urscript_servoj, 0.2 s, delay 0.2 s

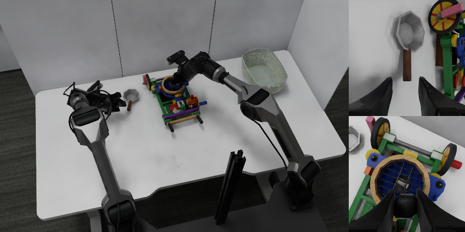R joints 33 139 -131 -2 55 2, 517 8 125, 44 25 -86, 50 -87 0, 26. L joints 16 132 -95 -53 62 38, 487 258 56, 24 -66 -71, -2 -73 68, 32. Camera -433 230 1231, 57 -12 -81, -21 -98 0
servoj([0.5697, 2.4334, -2.2899, -0.0431, 0.9670, 0.0426]) # right
rq_move(189) # right
servoj([0.2795, 2.3121, -1.6537, -0.9320, 1.0764, 0.6718]) # left
rq_move(174) # left

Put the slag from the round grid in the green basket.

servoj([0.4641, 2.2545, -1.9684, -0.0632, 0.7822, 0.2195]) # right
rq_move(255) # right
rq_move(171) # left
